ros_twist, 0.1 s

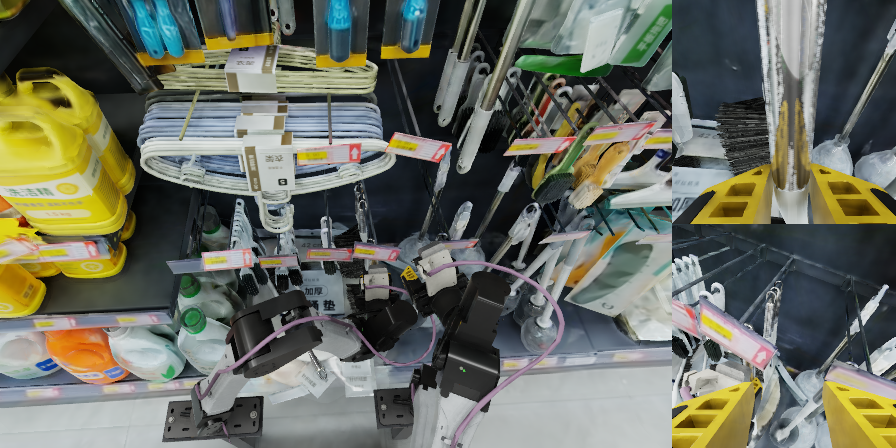R 192 -212 585, 91 21 -36, 31 -92 24, 43. L 284 -150 379, 98 -7 -21, -3 -99 16, 21. Camera -161 -26 1245, 57 -3 -82, -6 -100 0

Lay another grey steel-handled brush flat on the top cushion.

right_twist: {linear: {x: 0.000, y: 0.000, z: 0.000}, angular: {x: 0.00, y: 0.00, z: 0.00}}
right_gripper: {position: 0.044}
left_twist: {linear: {x: -0.023, y: -0.006, z: 0.013}, angular: {x: -0.02, y: 0.00, z: -0.02}}
left_gripper: {position: 0.000}
